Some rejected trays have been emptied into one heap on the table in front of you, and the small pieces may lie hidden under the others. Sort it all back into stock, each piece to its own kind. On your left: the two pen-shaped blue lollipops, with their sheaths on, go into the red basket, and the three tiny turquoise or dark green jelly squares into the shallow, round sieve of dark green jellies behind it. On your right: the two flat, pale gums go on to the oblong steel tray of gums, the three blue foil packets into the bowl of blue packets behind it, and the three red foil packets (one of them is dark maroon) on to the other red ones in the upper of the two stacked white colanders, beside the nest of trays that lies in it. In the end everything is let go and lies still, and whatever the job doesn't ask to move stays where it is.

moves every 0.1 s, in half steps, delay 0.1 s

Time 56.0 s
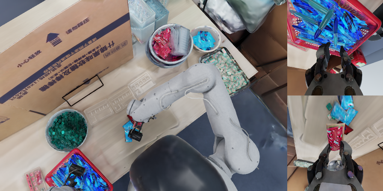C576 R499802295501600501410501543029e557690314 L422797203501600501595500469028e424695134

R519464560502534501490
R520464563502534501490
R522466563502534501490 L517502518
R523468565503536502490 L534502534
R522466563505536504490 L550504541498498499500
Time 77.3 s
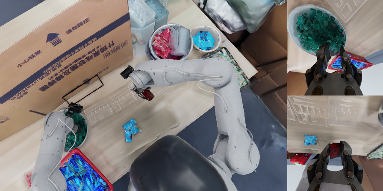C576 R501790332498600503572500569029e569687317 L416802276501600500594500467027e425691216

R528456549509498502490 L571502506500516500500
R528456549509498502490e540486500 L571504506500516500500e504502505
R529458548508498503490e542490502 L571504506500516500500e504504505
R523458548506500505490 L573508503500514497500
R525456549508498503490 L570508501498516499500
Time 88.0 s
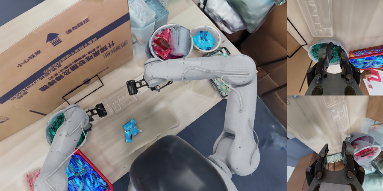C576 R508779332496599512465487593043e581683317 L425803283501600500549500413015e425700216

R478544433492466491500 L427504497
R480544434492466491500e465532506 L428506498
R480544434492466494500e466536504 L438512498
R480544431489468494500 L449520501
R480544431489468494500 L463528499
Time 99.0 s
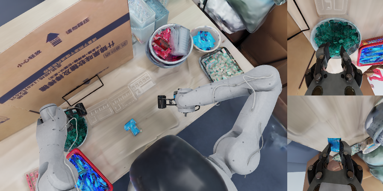C576 R553802325503595531499469595027e616698309 L404801283501600500550500413030e432694224

R557490541509538512490
R557488541511536511490
R558488542511536511490
R558490539509536515490
R557490544511536516490
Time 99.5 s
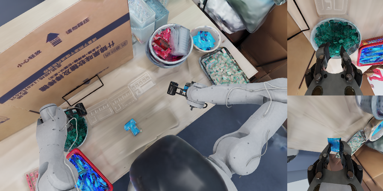C576 R567799336503592539532462587027e631703297 L404801283501600500550500413030e432694224

R555490547512536514490
R549490551511536516490
R547490551512536517490
R545492553512536517490
R543492553512534517490e511500483
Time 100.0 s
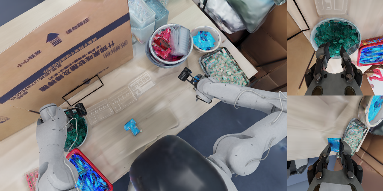C576 R578797348504588547563462568027e640707287 L404801283501600500550500413030e432694224

R540492556512532517490e507496490
R545504547509532515490
R543506549508532516490
R537502554509532517490
R531498562511532519490
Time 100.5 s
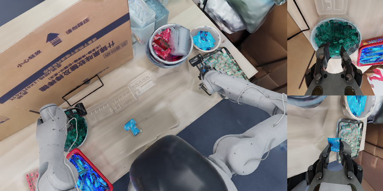C576 R587795363504584555586469541027e640707286 L404801283501600500550500413030e432694224

R525498562509530517490
R523498565506526515490
R520498569505522514490
R518498572502512507490
R516498571
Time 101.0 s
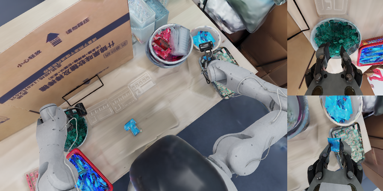C576 R592795379504582557596481520027e636705292 L404801283501600500550500413030e432694224

R514498571
R514502571
R517510566
R520512563
R520512563
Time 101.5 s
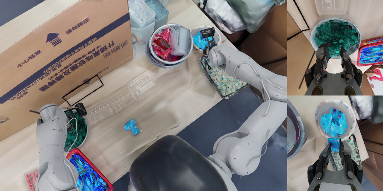C576 R595794398503581558596482520027e625701303 L404801283501600500550500413030e432694224

R516510565e449510537
R516514565e445518536
R516522558
R513520533
R507526523
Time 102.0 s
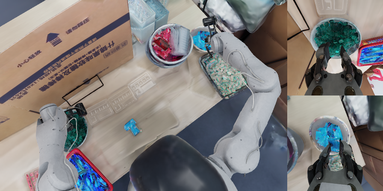C576 R597795414504581559596481520027e613703311 L404801283501600500550500413030e432694224

R506534522
R509534522
R507536510
R506534502
R504532498
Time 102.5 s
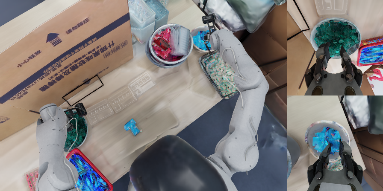C576 R598800419504581559596481520027e605708314 L404801283501600500550500413030e432694224

R504528498
R504524495
R502522494
R502524494
R502526494
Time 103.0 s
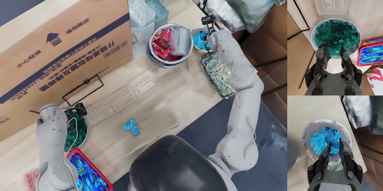C576 R598803420504581559596481520027e602711315 L404801283501600500550500413030e432694224

R503524492
R503518492
R503514492
R502512494
R502512494
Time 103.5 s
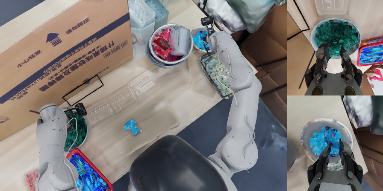C576 R598805420504581559596480520027e601713315 L404801283501600500550500413030e432694224

R503512492
R503512492
R504508495
R502504497
hold
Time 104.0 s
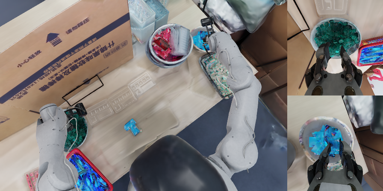C576 R598806419505581558596480520027e600713315 L404801283501600500550500413030e432694224

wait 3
R502500501500500500516
R502500501500500500516
R500500500500500500513
hold
hold
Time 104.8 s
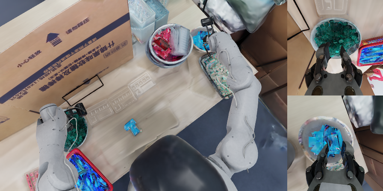C576 R598806419505581558596480520041e602712314 L404801283501600500550500413030e432694224

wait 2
R500476497
R499452492
R494436478
R490440460
R487462445
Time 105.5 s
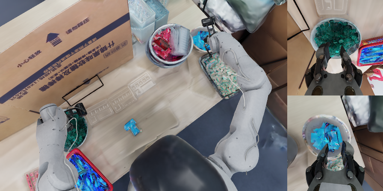C576 R598798413506582557595478521041e611705311 L404801283501600500550500413030e432694224

R485476438
R486486433
R484488435
R486490433
R484490432
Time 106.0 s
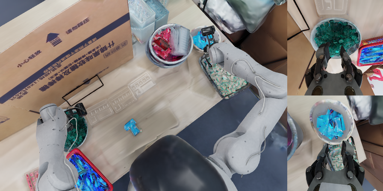C576 R596796395506582558596479521041e626702302 L404801283501600500550500413030e432694224

R484492432
R484492432
R484492435500496500500
R483492437498492499500
R481492445496482492500
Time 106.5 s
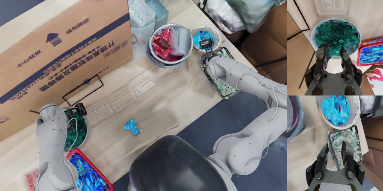C576 R593796377505582557594477524041e636705292 L404801283501600500550500413030e432694224

R481492453492474484500
R478494453491470483500
R479498451491468483500
R481504450491468483500
R479504451492470481500e502490497
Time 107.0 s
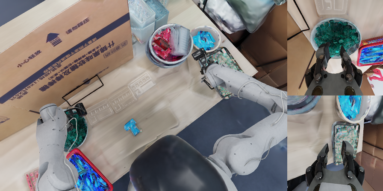C576 R588795365504585552579465551041e640706287 L404801283501600500550500413030e432694224

R478504450491468483500e500488503
R475508448489466481500
R475508451489468481500
R469506456491466483500
R466504459491464483500
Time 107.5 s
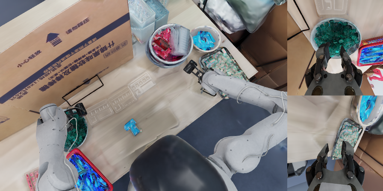C576 R582796353505589546554459574041e639705288 L404801283501600500550500413030e432694224

R466506459489466484500
R463506459491466485500
R462506461491464485500
R459506461491464485500
R460508464491464485500
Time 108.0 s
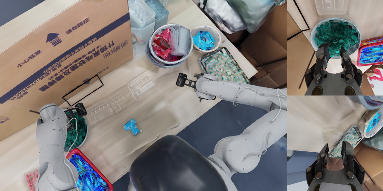C576 R573797343504592539521461589041e636705292 L404801283501600501550500413030e432694224

R456510461491464485500
R456510461491464485500
R452510463490462487500
R453510466490462487500
R456510466491464488500
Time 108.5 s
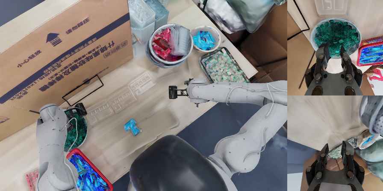C576 R562799334504595532486468594041e629704300 L404801283501600501550500413030e432694224

R456510466491464488500
R454512465491462488500
R451512465490462490500
R453512466490462490500
R454510467492462491500e459510524
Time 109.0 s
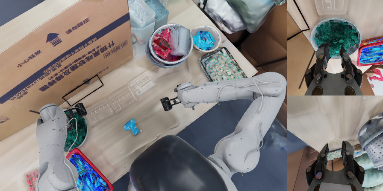C576 R550801326503597526453478585041e618704308 L404801283501600501550500413030e432694224

R456510466492462491500e460512522
R454510465490464493500
R452510468490462493500
R452510468492462494500
R452508468492462494500
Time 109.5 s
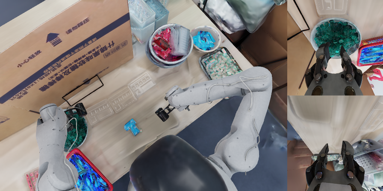C576 R538804318502598519425489565041e607706313 L404801283501600501550500413030e432694224

R453510466492462494500
R452510468494462495500
R452510468491462495500
R452508468491462495500
R453508469492462497500
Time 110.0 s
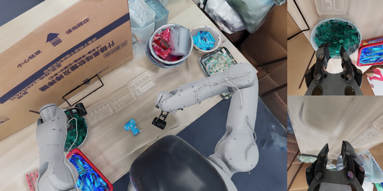C576 R527806310502599512407497536041e594706317 L404801283501600501550500413030e432694224

R453508466494462498500
R453510466494462498500
R451510465491462498500
R453510466491462498500e436486504
R453508466493462500500e433478502
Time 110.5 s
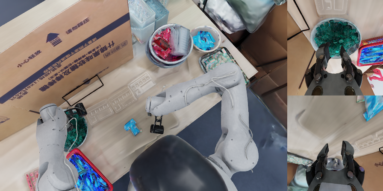C576 R515809300501600503400501502041e581707318 L404801283501600501550500413030e432694224

R451502478496460499500
R449502478497462500500
R450502477502462501500
R450504477503460500500e423468486
R451504478503460500500e416462481
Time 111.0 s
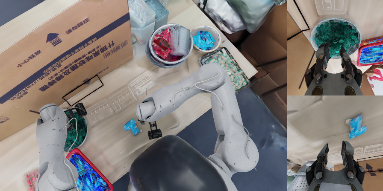C576 R504812291501600499406500467041e564704316 L404801283501600501550500413030e432694224

R452506481504460501500
R455508480504460501500
R457514480503474502500e429474468
R464514485503488502500e436478468
R474510495506492499500
